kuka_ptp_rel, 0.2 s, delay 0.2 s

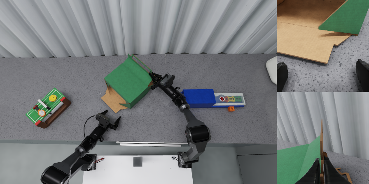R joints 11 103 -63 -47 -50 52, 480 -99 170, 72 69 0, 68 -71 -19, 2. L joints -27 68 -11 7 -29 -6, 267 150 25, 78 -45 -42, -50 -86 -1, 90. Camera -1 -4 1056, 38 -1 -92, -3 -100 0

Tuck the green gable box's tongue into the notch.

R: GRIP(0.0)
L: PTP_REL {A1 8.57, A2 2.94, A3 -1.73, A4 12.08, A5 -4.78, A6 -4.84}
L: GRIP(90.2)
